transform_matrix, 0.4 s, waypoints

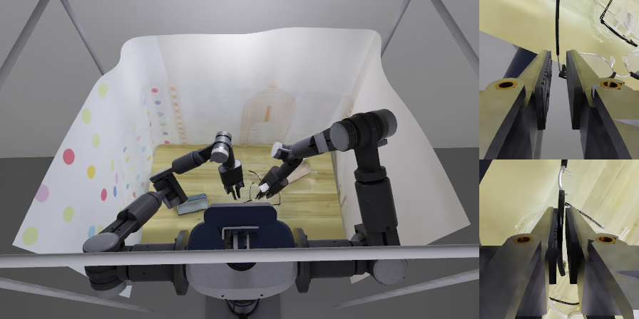R 337 -90 237, -3 35 -94, 86 48 15, 6. L 324 17 278, -22 -11 -97, 43 -90 0, 11. Camera -167 0 1419, 51 0 -86, -2 -100 -1
right matrix: -0.507 0.862 -0.026 0.337 0.804 0.483 0.347 -0.090 0.312 0.155 -0.937 0.237; gripper: 0.006
left matrix: 0.876 0.429 -0.222 0.324 0.416 -0.903 -0.106 0.017 -0.246 0.000 -0.969 0.278; gripper: 0.011

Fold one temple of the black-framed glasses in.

right gripper: 0.000
left matrix: 0.826 0.458 -0.328 0.326 0.393 -0.886 -0.247 0.040 -0.403 0.076 -0.912 0.272; gripper: 0.000
